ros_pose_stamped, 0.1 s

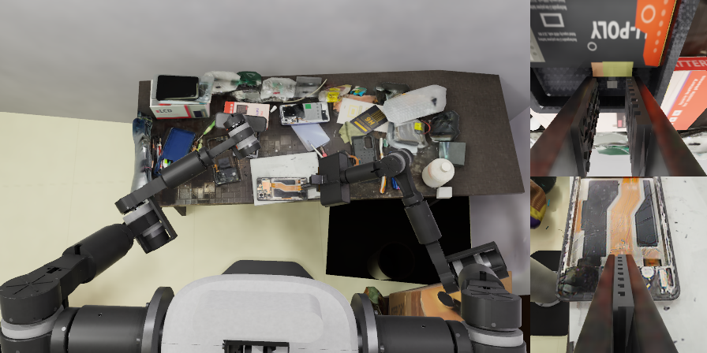R 411 -117 34, -2 71 -71, 100 4 1, 0. L 616 79 38, 40 -3 -92, 8 100 0, 15. Camera 60 -14 1280, 29 2 -96, 3 -100 -1
right_pose: {position: {x: 0.4110, y: -0.1166, z: 0.0345}, orientation: {x: -0.639, y: -0.667, z: -0.268, w: 0.274}}
right_gripper: {position: 0.0000}
left_pose: {position: {x: 0.6160, y: 0.0792, z: 0.0381}, orientation: {x: 0.039, y: 0.978, z: -0.008, w: 0.206}}
left_gripper: {position: 0.0154}

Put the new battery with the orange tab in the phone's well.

right_pose: {position: {x: 0.4131, y: -0.1166, z: 0.0367}, orientation: {x: -0.639, y: -0.666, z: -0.269, w: 0.273}}
left_pose: {position: {x: 0.6151, y: 0.0798, z: 0.0376}, orientation: {x: 0.039, y: 0.978, z: -0.008, w: 0.204}}
left_gripper: {position: 0.0157}
